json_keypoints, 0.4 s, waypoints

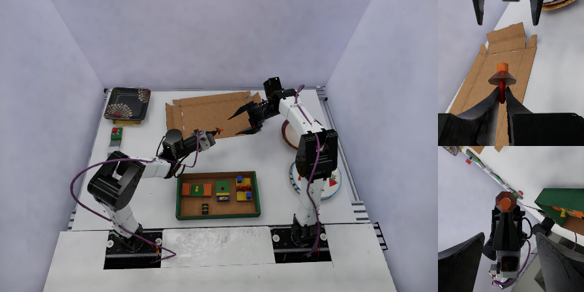R 398 -81 182, 8 76 -65, -70 -42 -58, 61. L 385 5 148, 51 -86 -5, -73 -41 -54, 7. Camera -158 4 953, 51 -2 -86, -3 -100 1
{"right": {"points": [388.1, -172.5, 259.8, 426.2, -64.5, 205.6, 369.0, -98.4, 158.9]}, "left": {"points": [323.1, 108.2, 154.0, 374.7, -0.2, 140.6, 394.7, 11.0, 155.4]}}

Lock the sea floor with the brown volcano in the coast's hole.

{"right": {"points": [389.0, -173.4, 252.5, 425.0, -63.5, 201.0, 366.2, -95.3, 155.5]}, "left": {"points": [322.1, 102.4, 154.8, 373.2, -6.5, 148.3, 387.7, 1.5, 159.7]}}
